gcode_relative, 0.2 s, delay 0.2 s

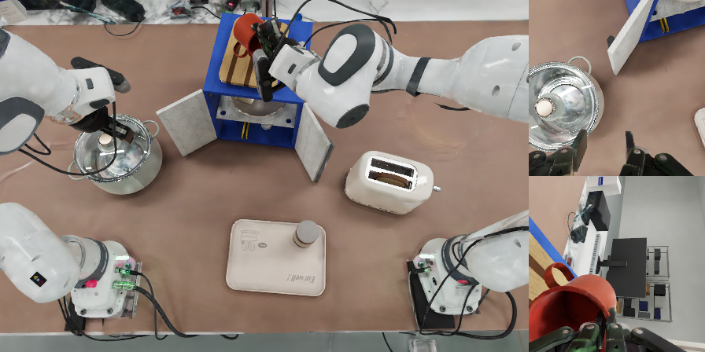R 511 36 449, 83 52 -19, 16 10 98, 4. L 264 363 372, 16 -7 -98, -41 -91 0, 40. Camera -89 23 1036, 35 0 -94, -1 -100 0

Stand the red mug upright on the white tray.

T1 G91 G1 X-25.8 Y-6.0 Z-0.8 A-1.9 B1.6 C-0.6 S0.3
T2 G91 G1 X0.0 Y0.0 Z0.0 A0.0 B0.0 C0.0 S39.8
